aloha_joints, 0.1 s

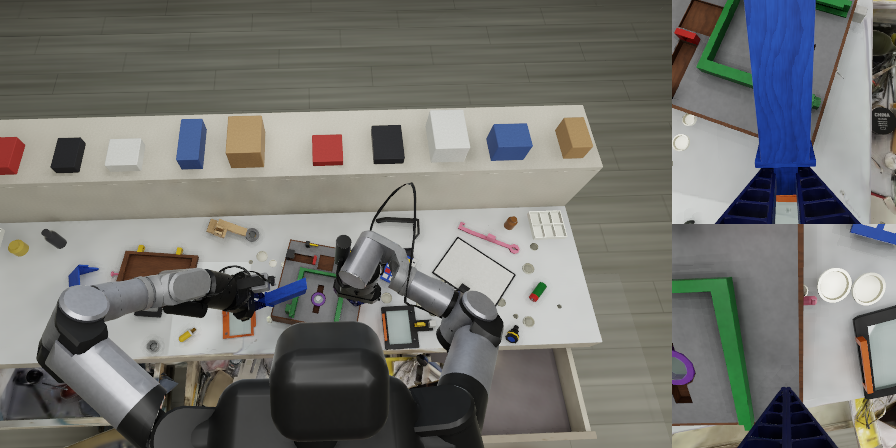R joints -56 -35 49 -96 -62 97 -15, 335 -102 94, -2 2 -100, -25 -97 -2, 2. L joints -91 74 -116 -106 -41 -20 -15, 343 142 117, 7 -58 -81, -99 -12 1, 16. Camera -1 -26 1341, 42 -2 -91, -4 -100 1
[-1.584, 1.283, -2.033, -1.853, -0.716, -0.351, -0.269, 0.15, -0.981, -0.616, 0.852, -1.672, -1.076, 1.695, -0.254, 0.02]

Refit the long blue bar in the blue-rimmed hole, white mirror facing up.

[-1.584, 1.283, -2.033, -1.853, -0.716, -0.351, -0.269, 0.00, -1.041, -0.652, 0.831, -1.623, -1.226, 1.667, -0.191, 0.16]
